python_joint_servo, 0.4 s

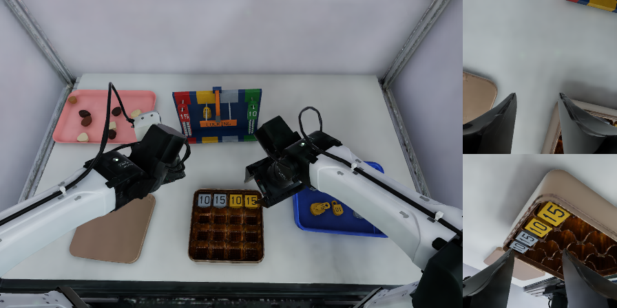R joints 33 95 71 -51 -1 95, 279 -81 118, 20 15 -97, -85 -47 -25, 46. L joints -37 88 62 -31 -28 -44, 328 140 137, 67 10 -74, 25 -96 10, 43. Camera 27 -23 737, 49 1 -87, 1 -100 0
right.servo_j([0.568, 1.659, 1.232, -0.897, -0.019, 1.650])
right.gripper.move(0.046)
left.servo_j([-0.638, 1.539, 1.074, -0.542, -0.496, -0.770])
left.gripper.move(0.043)

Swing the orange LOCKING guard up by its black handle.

right.servo_j([0.385, 1.612, 1.165, -1.007, -0.061, 1.493])
right.gripper.move(0.045)
left.servo_j([-0.758, 1.621, 1.155, -0.363, -0.722, -0.736])
left.gripper.move(0.036)
